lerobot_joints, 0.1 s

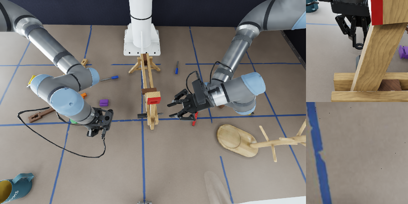R joints 47 -46 65 -74 120 -27, 632 -224 40, 0 0 -100, 98 -18 0, 29. L joints -51 -136 -48 -189 -136 -12, 614 121 179, 5 -80 -60, -100 -6 0, 46. Camera 807 5 703, -41 7 -91, 6 100 5
{"right_j1.pos": 46.9, "right_j2.pos": -45.8, "right_j3.pos": 64.6, "right_j4.pos": -74.4, "right_j5.pos": 120.2, "right_j6.pos": -26.7, "right_grip.pos": 33, "left_j1.pos": -51.0, "left_j2.pos": -136.3, "left_j3.pos": -48.4, "left_j4.pos": -189.5, "left_j5.pos": -136.3, "left_j6.pos": -12.0, "left_grip.pos": 53}

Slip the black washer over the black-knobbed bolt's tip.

{"right_j1.pos": 47.3, "right_j2.pos": -46.0, "right_j3.pos": 65.5, "right_j4.pos": -75.2, "right_j5.pos": 120.4, "right_j6.pos": -26.9, "right_grip.pos": 0, "left_j1.pos": -51.0, "left_j2.pos": -136.3, "left_j3.pos": -48.4, "left_j4.pos": -189.5, "left_j5.pos": -136.3, "left_j6.pos": -12.0, "left_grip.pos": 53}
